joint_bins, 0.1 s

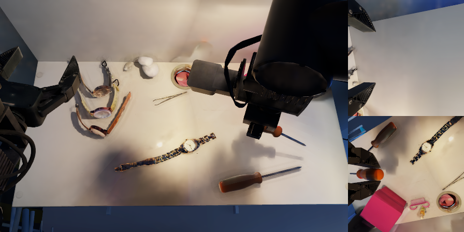R joints -141 -28 132 -119 -115 67 -4, 368 -198 115, 12 -20 -97, 93 -33 18, 29. L joints 2 10 11 -157 22 75 -1, 484 218 195, 95 -17 -27, -18 -98 -1, 103. Camera 152 -1 703, 36 -4 -93, -1 -100 4

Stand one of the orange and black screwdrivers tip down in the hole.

124 121 129 126 119 121 118 0 128 128 128 128 128 128 128 255
